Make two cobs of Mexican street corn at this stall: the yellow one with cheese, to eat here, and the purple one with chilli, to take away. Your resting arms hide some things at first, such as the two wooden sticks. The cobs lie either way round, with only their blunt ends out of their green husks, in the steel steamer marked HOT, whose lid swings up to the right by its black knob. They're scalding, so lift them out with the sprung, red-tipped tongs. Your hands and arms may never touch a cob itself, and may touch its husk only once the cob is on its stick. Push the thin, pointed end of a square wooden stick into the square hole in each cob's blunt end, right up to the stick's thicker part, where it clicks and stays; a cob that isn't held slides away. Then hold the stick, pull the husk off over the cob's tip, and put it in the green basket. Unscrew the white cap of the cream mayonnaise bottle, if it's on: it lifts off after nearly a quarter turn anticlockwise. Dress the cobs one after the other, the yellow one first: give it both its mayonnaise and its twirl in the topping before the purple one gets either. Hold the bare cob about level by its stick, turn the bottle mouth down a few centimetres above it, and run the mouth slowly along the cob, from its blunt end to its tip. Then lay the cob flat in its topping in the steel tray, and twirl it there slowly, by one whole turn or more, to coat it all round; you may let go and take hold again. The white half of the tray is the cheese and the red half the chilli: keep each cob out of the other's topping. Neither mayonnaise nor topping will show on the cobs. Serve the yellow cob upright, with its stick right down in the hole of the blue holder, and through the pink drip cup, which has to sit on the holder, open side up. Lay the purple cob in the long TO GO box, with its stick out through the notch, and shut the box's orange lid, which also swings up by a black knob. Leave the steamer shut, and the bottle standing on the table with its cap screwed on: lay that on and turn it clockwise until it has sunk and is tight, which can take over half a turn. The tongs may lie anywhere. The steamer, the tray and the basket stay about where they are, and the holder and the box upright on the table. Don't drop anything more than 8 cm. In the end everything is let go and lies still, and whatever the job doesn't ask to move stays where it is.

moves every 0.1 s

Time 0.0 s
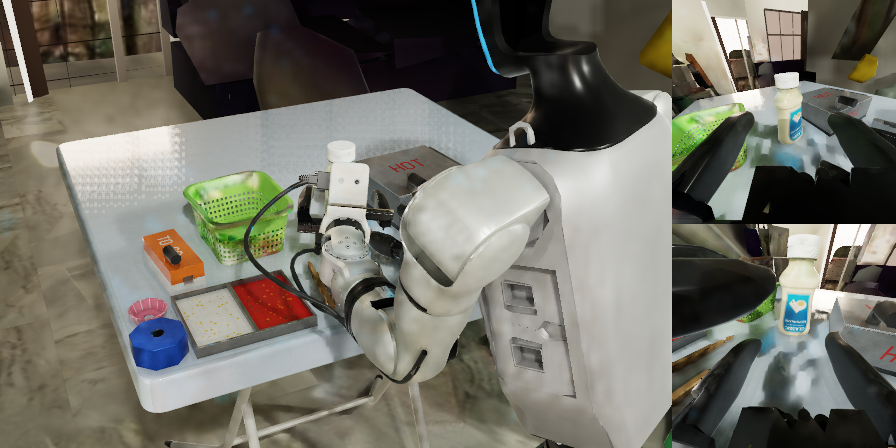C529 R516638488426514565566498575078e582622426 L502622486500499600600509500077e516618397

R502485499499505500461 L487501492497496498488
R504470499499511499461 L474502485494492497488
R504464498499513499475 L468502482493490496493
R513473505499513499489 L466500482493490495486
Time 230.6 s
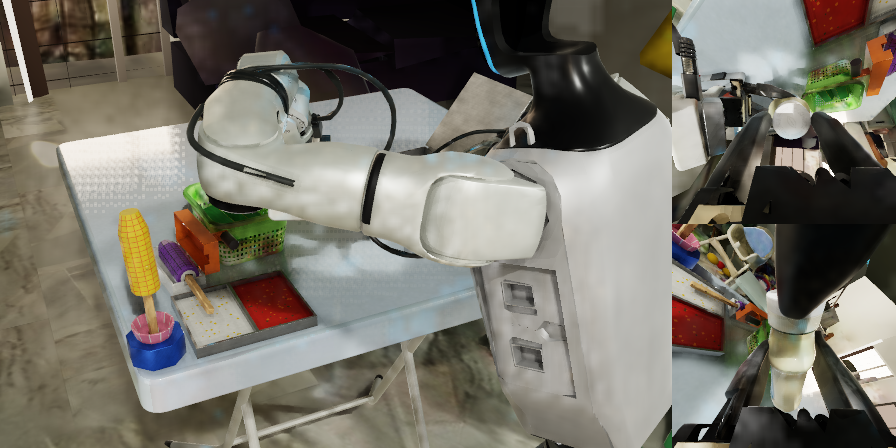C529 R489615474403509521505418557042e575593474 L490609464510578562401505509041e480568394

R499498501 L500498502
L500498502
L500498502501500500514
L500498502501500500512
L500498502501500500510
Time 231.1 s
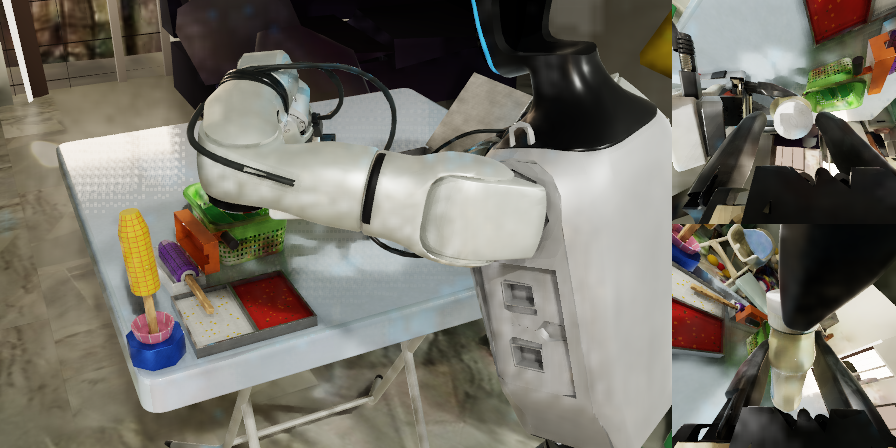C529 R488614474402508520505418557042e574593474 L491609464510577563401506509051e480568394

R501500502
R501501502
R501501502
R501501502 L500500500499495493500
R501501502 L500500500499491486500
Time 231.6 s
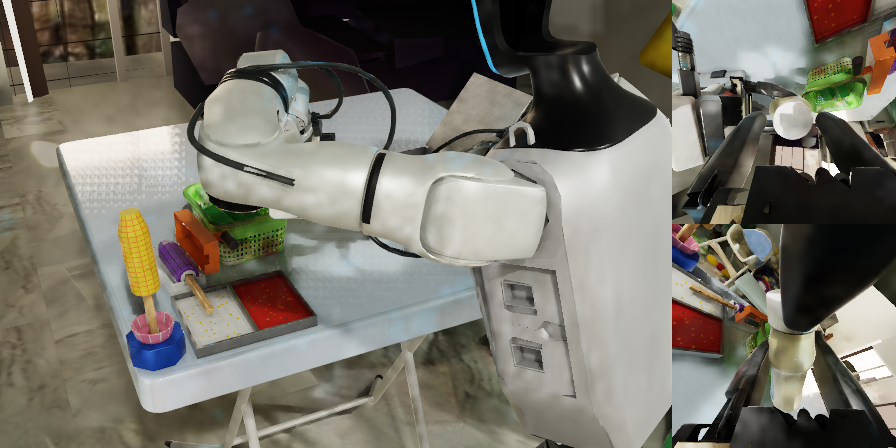C529 R488614474402508521505418557042e574593474 L490609464510577563401506509052e480568395

R501501502 L501499500498487480500
L502499500498486479500
L501498500498486479500
L502499500498486478500
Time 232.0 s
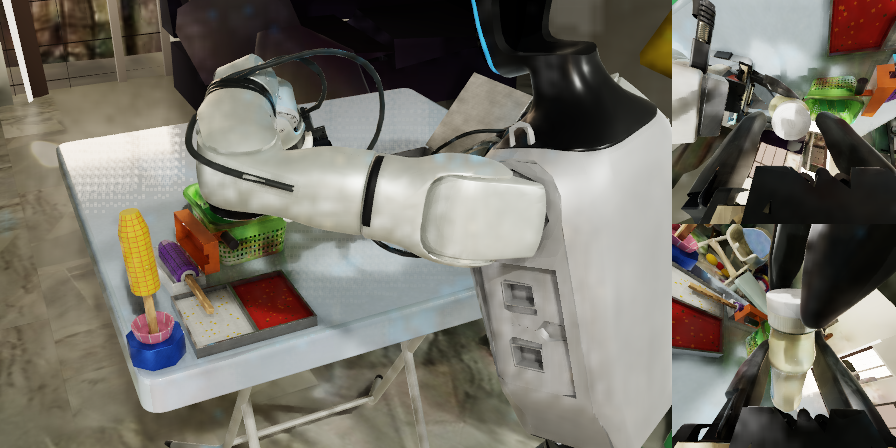C529 R488614474403508521505418556042e574593474 L490609464517576563405530491052e480570394

L501498500498486478500
L502498500498486478500
L502498500498486479500
L501498500498486479500
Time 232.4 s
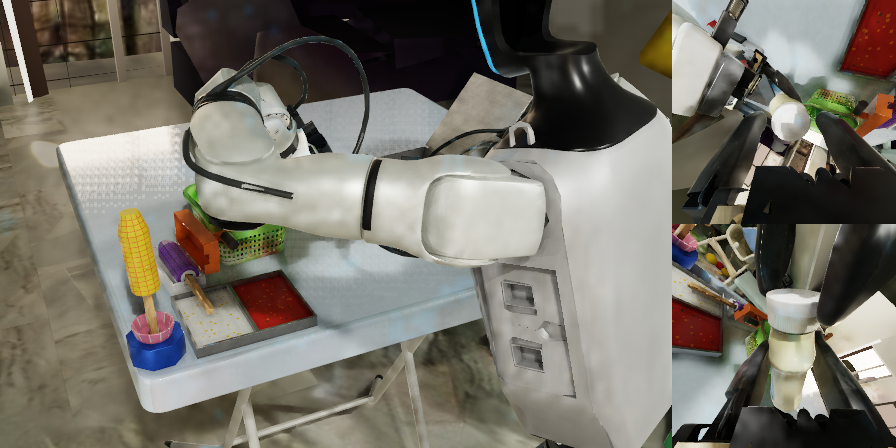C529 R489614474403508521505418556042e574593474 L491609464524573564417550475052e479572393

L501497500499486478500
L501497500499485478500
L501496500499485478500
L502496501498486478500
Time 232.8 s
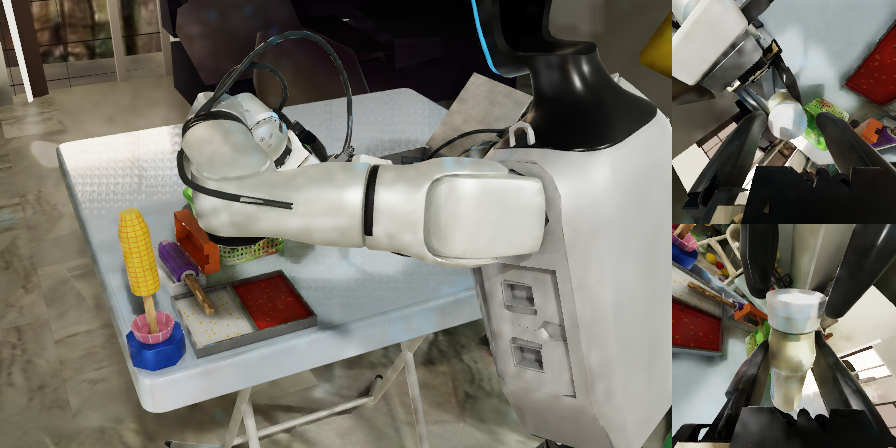C529 R489614474403508521505418556042e575593474 L491609464529568567436566461052e479574391

L502496500498487478500
L502496500498487478500
L501497500498486479500
L501496500499486479500
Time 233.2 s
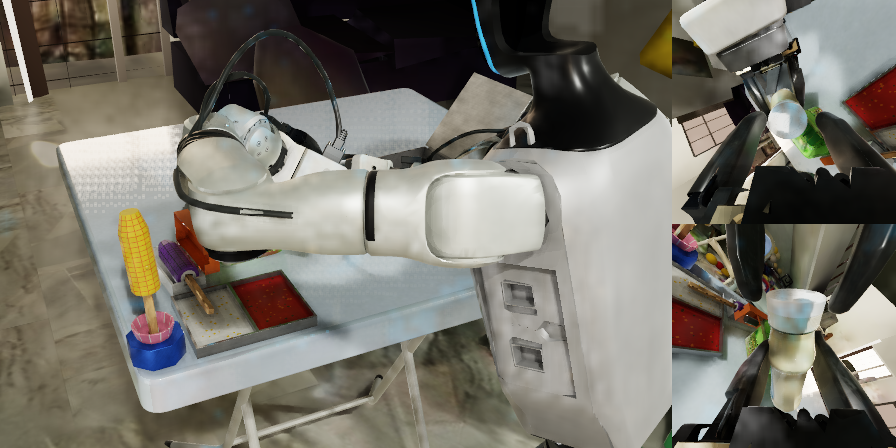C529 R489614474403508521505418556042e575593474 L491609464533564570457576451052e479577389

L502496500499486478500
L502495501499486478500
L502495501499487478500
L502495501498487479500
